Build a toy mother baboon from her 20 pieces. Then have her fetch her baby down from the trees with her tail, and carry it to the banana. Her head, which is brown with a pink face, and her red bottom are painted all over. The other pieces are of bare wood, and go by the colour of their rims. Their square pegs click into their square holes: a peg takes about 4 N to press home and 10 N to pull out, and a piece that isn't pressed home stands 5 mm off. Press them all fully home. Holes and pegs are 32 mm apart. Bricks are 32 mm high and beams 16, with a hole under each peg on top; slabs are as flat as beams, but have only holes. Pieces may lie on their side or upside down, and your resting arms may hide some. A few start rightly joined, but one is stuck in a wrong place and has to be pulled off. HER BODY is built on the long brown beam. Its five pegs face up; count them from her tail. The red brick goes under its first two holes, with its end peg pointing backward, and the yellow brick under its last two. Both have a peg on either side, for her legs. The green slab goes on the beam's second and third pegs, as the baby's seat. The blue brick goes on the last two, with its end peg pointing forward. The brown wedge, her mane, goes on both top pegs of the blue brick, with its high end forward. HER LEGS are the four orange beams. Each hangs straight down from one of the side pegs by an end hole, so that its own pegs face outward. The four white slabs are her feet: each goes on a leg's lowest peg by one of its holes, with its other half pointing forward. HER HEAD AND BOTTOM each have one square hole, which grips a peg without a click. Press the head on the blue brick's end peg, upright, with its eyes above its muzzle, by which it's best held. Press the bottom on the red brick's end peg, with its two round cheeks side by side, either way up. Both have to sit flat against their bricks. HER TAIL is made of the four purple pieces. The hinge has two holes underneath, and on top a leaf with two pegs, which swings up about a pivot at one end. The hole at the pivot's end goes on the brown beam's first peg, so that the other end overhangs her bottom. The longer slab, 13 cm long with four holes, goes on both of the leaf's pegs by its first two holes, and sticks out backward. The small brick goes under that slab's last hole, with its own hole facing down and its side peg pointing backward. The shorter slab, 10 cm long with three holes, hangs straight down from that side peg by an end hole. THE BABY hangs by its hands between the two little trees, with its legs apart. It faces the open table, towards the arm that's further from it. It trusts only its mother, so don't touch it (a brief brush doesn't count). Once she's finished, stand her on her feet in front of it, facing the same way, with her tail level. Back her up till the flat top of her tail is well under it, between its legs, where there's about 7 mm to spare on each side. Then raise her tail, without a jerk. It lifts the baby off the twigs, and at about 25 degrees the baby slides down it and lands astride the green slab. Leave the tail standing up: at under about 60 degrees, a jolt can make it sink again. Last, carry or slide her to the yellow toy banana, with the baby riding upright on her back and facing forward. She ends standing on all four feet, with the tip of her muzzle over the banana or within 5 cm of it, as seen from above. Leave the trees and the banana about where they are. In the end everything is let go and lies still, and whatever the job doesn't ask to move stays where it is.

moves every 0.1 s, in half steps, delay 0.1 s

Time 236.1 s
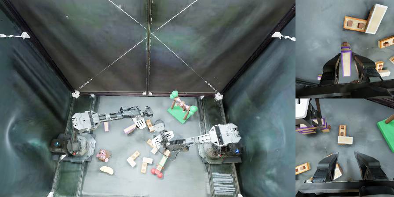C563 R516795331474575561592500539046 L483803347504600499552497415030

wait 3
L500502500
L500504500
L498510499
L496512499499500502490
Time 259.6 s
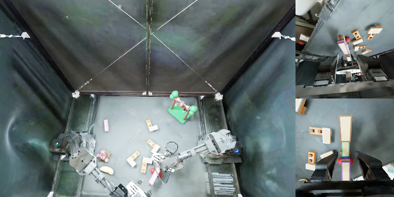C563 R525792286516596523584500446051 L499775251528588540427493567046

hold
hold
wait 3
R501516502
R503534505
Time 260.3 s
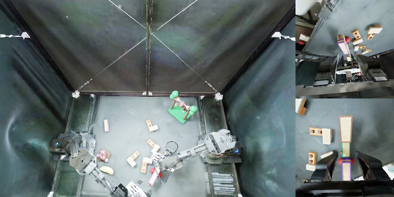C563 R526793286516596523584499445051 L499775251527588540426493567046

R502544507
R502546507
R500540508
R502536507
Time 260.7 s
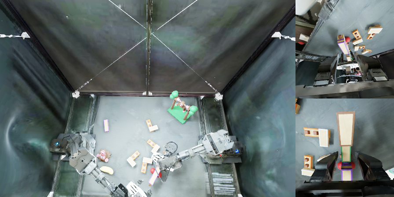C563 R526801287516596523584499445051 L499775251527588540426493567046

R500526506
R501518504
R499508502
R499504502
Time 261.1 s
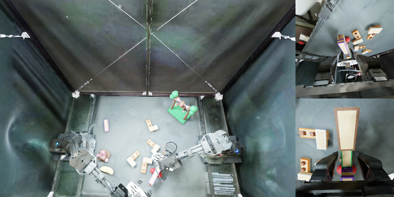C563 R526804288516596523584499445051 L499775251527588540426493567046

hold
hold
hold
R501500502500500500460 L500500500500500500506
R499498502500500500460 L500500500500500500505
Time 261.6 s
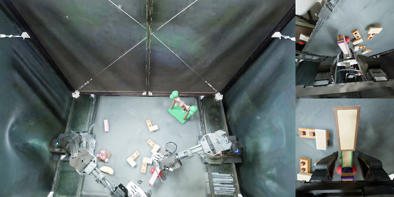C563 R526805288516596523584499445035 L499775251527588540426493567049

R500498500500500500462
R500498500500500500469
R500498500500500500469
R500498500500500500469
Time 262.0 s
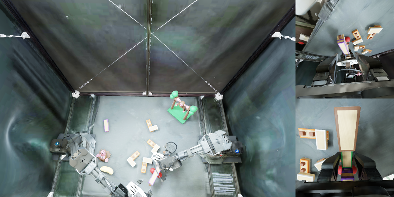C563 R526805288516596523584499445031 L499775251527588540426493567050

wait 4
R500494500
R500490500
R501470498 L490506508495496503500
R501452496 L481512518490494506500
R510430486499494504490 L459524539480486511500
R521414476498490506490 L442534557473480516500
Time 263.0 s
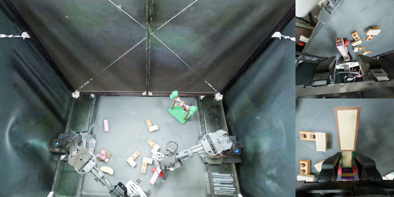C563 R529800289519595524583497444031 L496777253523591535425494566050

R544412464498482506490 L433548567466468520500
R563414456497478505490 L434560572461458521500
R581424459497474503490 L469572564461450521500
R588432465497474503490 L504576557462444519500
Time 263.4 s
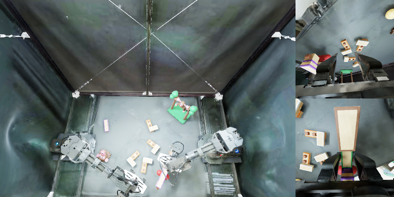C563 R538786283515595526588499453031 L486785265507598517413498549050

R564442467498478501490 L534582550467446514500
R539450469499482502490 L551592544474452514500
R504462470500490500490 L539588527484466512500
R475468469498494501490 L528574513489478510500
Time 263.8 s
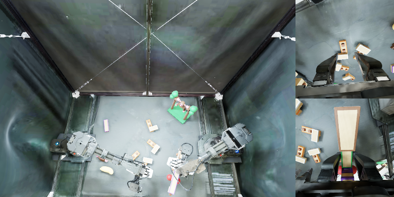C563 R547778278513595527593498462031 L492796274499600501403498523050

R462476472 L514552502495490505500
R461486475 L507540496497494503500
R473492485 L501532496
R484496490 L499528498500496506500
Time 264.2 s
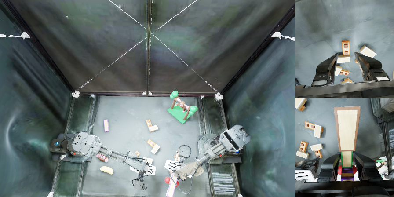C563 R542775275513596527593498463031 L494800273499600499402499519050

R491496494 L496528499500498506500
R492496492 L498524499
R492496492 L498524499
R494498492 L498524499
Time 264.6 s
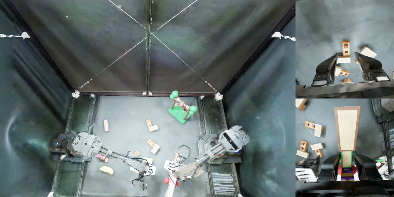C563 R542775275512596527593498463031 L494801273498600499402498519050

R495498495 L500516500
R495498497 L500508500
R497500497 L502504501
hold
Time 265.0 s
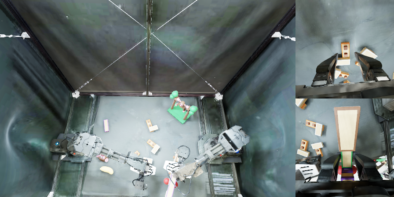C563 R541774274512596526593499464031 L494803273496600499402497519050

hold
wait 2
L500520500
L500540500
L498550501
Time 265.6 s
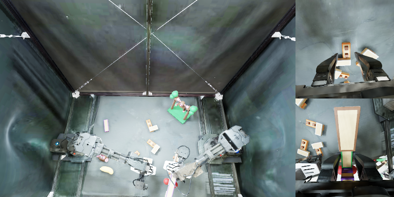C563 R541775274512596526593499464031 L495807273498600498402498518050

L491554502
L488542505
L489532503
L489520503
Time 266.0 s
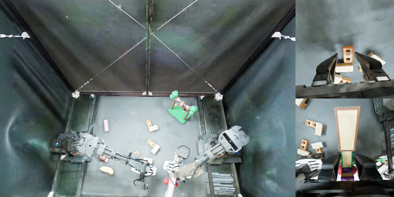C563 R541775274512596526593499464031 L495812273498600498402498518050

L489514503
L489510503
L489510503
L489510503
L489510503
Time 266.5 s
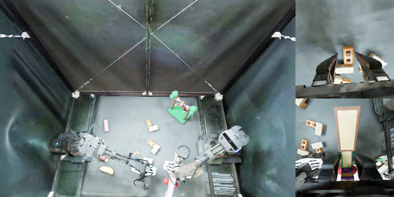C563 R541775274512596526593499464031 L495813273498600498402498518050

L493506504
L496504501
hold
hold
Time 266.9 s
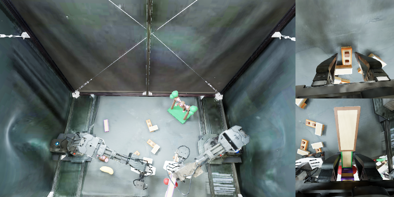C563 R541775274512596526593499464031 L494814273496600498402497518050

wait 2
L500498500500498500460
L500498500500498500460
L500498500500500500463
L500498500500500500470
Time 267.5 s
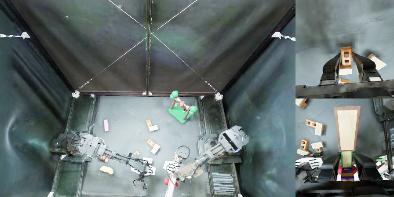C563 R541775274512596526593499464031 L494814273496600498402497518030

L500498500500500500470
L500498500500500500470
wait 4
L500494500
L500490500
R500494508502500507490 L501470502498498499490
R500488515505500512490 L503452505499496498490
